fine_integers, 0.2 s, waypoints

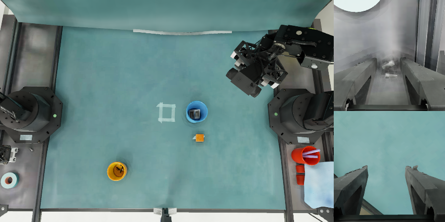R 107 -256 155, -2 -1 -100, 65 76 -2, 40. L -137 555 12, -1 3 -100, 4 100 3, 25. Camera -146 3 788, 21 -1 -98, 1 -100 1
10663,-25634,15471,-10845,-29348,209,4029,-13730,55540,1242,-646,-31265,-425,2480

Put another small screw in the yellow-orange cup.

10661,-25639,15471,-10850,-29344,209,4044,-12927,54956,536,-696,-31533,-124,0
